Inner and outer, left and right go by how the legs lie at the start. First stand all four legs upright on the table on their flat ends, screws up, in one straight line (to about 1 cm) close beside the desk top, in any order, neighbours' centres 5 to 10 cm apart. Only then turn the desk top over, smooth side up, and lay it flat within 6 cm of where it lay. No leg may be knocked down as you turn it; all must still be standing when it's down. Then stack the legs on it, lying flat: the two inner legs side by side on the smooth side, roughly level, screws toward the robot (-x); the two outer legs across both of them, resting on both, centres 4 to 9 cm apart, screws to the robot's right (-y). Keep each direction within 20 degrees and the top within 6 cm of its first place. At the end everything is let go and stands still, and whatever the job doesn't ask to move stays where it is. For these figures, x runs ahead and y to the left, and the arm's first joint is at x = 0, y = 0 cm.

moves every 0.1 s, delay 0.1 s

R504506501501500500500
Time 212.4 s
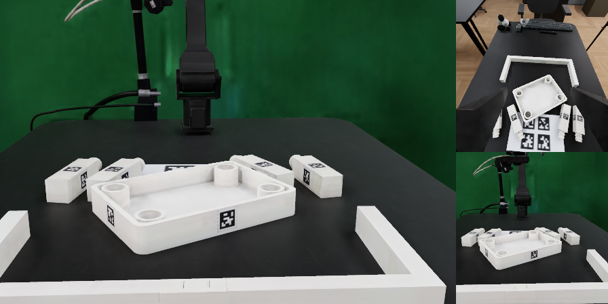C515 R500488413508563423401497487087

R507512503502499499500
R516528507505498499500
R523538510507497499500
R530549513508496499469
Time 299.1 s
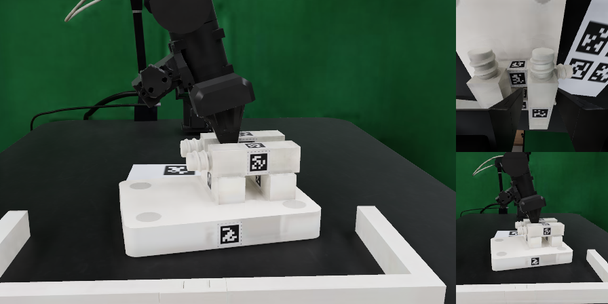C515 R505541399525597506478499598041

hold
R499495500499500500500
R498490500498500500500
R496477502493500502500
R495466504489499503500
R494459513482499506540
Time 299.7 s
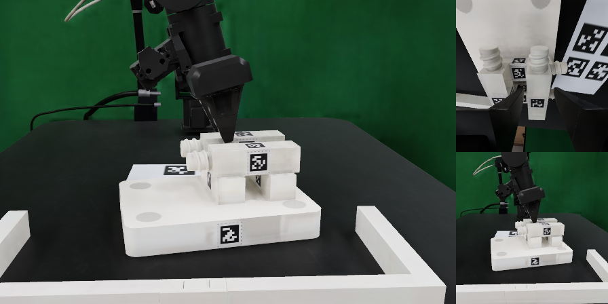C515 R504533399523597498478507597041

R494456519477498508540
R497466517480499507530
R497478513485499505508
R498492507493500503500
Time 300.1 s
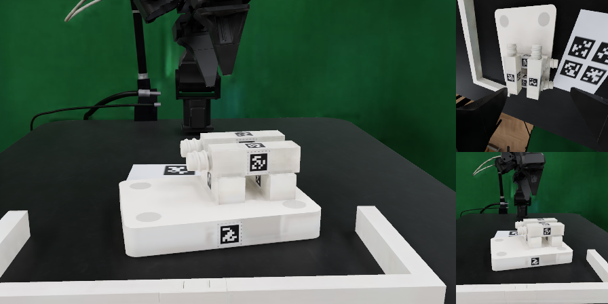C515 R502519406515595473474531592086

R500497502
hold
hold
hold
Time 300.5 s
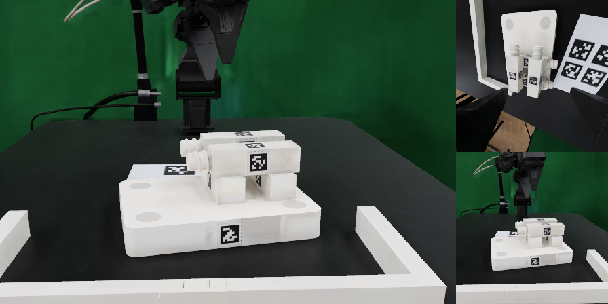C515 R502518406514594470474533591086

hold
hold
hold
hold
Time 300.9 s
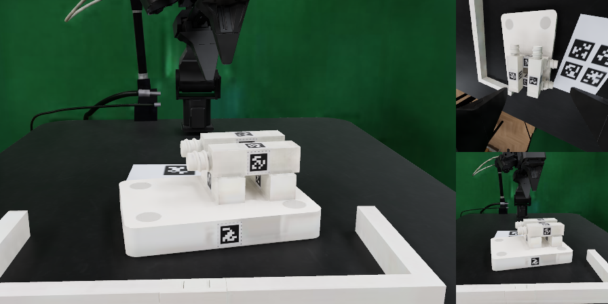C515 R502518406514594470474533591086

hold
hold
hold
hold
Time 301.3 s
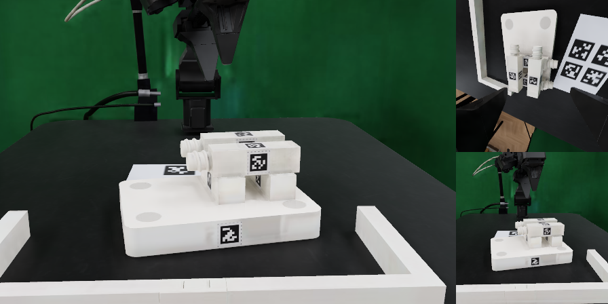C515 R502518406514594470474532591086

hold
hold
hold
hold
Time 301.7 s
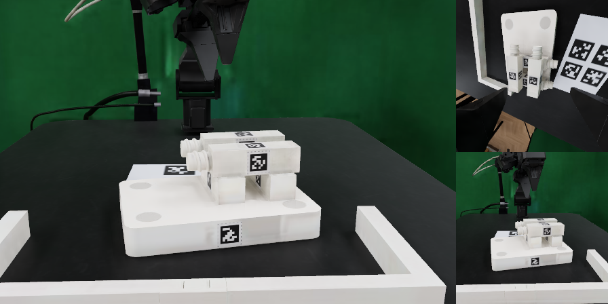C515 R502518406514594470474532591086

done
